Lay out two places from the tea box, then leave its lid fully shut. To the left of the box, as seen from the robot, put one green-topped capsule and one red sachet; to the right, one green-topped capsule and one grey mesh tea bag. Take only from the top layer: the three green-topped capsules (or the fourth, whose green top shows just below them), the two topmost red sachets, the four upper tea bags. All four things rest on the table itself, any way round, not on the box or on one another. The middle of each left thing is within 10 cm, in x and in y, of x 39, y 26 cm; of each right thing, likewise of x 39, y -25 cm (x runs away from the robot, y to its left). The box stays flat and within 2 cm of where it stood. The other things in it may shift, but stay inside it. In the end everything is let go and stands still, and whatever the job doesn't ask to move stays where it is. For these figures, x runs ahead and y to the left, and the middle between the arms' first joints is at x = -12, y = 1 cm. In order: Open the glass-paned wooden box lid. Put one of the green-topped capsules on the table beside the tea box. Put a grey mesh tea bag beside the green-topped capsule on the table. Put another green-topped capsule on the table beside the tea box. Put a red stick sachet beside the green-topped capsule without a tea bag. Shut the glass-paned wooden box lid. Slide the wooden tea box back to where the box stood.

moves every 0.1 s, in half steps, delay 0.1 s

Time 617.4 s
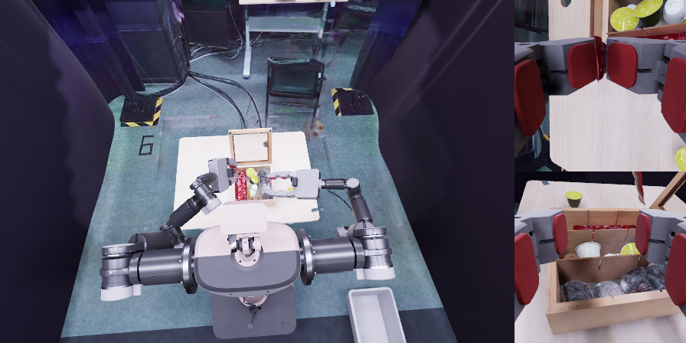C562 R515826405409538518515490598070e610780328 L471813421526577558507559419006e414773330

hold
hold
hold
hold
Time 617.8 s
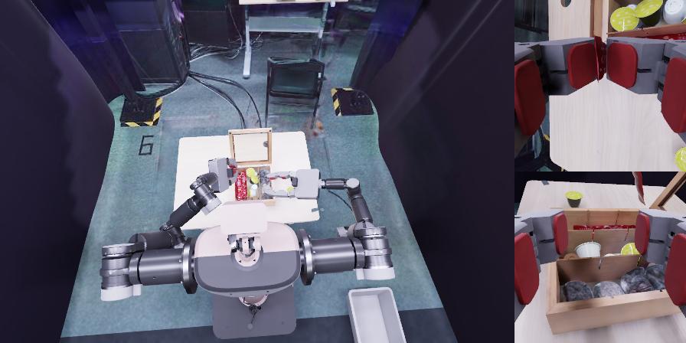C562 R515826405409538518515490598069e610780328 L471813421526577558507559419006e414773330

hold
hold
hold
hold
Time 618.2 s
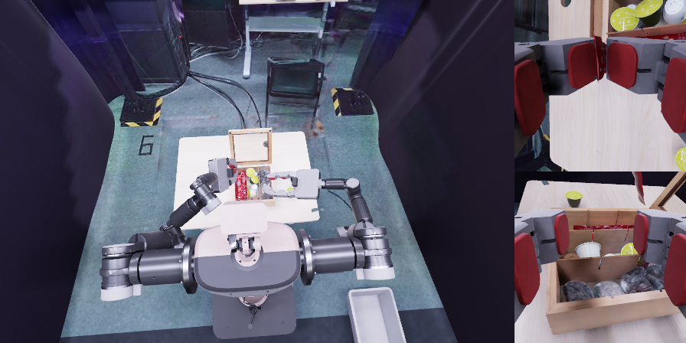C562 R515826405409538518515490598068e610780328 L471813421526577558507559419006e414773330

hold
hold
hold
hold
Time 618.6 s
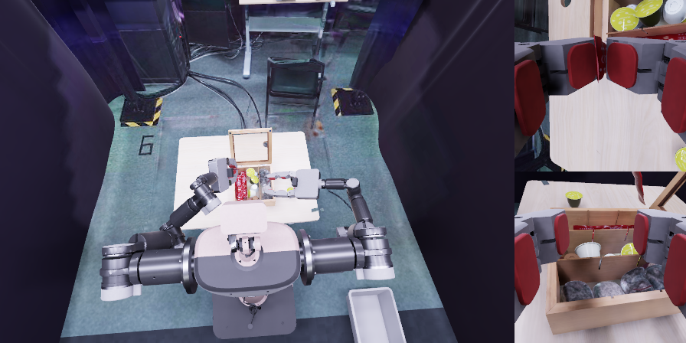C562 R515826405409538518515490598069e610780328 L471813421526577558507559419006e414773330

hold
hold
hold
hold
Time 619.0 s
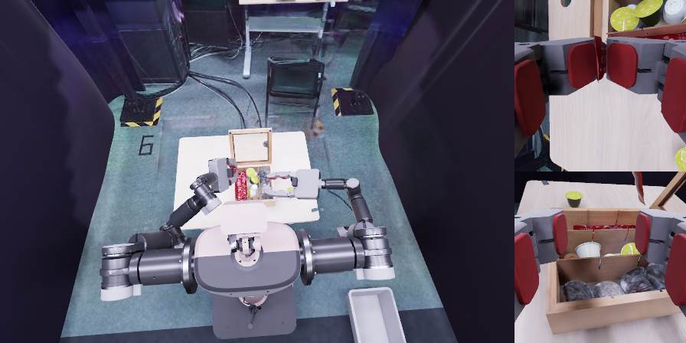C562 R515826405409538518515490598071e610780328 L471813421526577558507559419006e414773330

hold
hold
hold
hold
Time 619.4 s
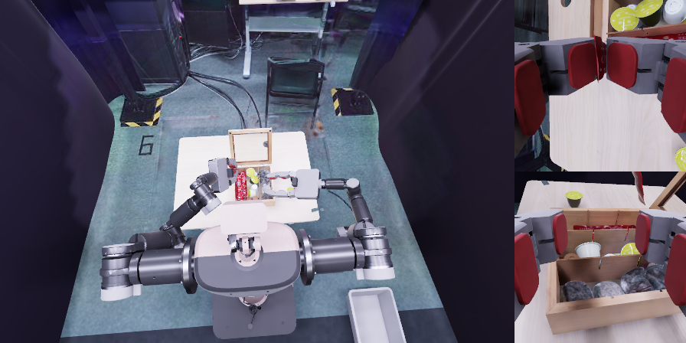C562 R515826405409538518515490598070e610780328 L471813421526577558507559419006e414773330

hold
hold
hold
hold
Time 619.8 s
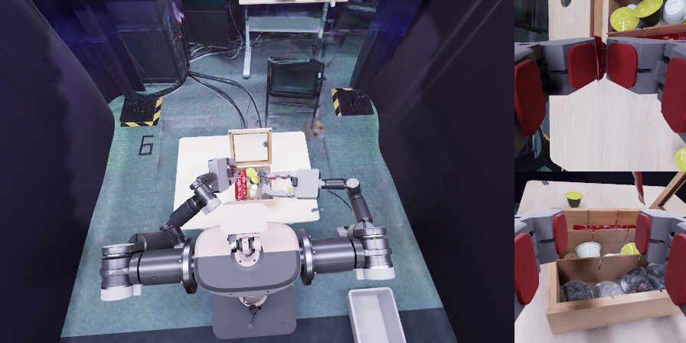C562 R515826405409538518515490598069e610780328 L471813421526577558507559419006e414773330

hold
hold
hold
hold
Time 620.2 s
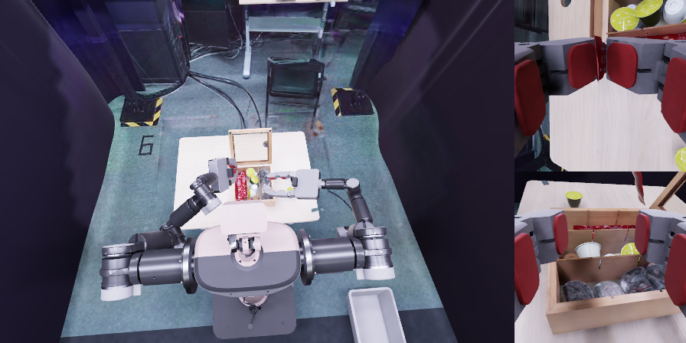C562 R515826405409538518515490598067e610780328 L471813421526577558507559419006e414773330

hold
hold
hold
hold
